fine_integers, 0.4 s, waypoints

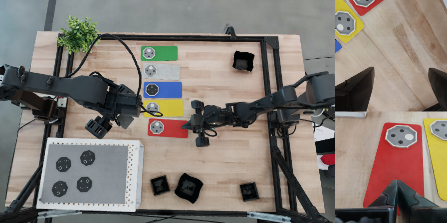R -44 -75 34, -9 78 -62, 99 11 -1, 0. L -38 169 183, 0 0 -100, -82 58 0, 56. Camera -216 -15 938, 25 1 -97, 2 -100 -1
-4364,-7533,3374,-15785,-17522,-7555,0,-3824,16862,18340,14462,-27868,-56,5634

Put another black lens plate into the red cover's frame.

-4710,-7574,3134,-15682,-17573,-7536,0,-11433,21649,19936,3106,-31270,-2,5691
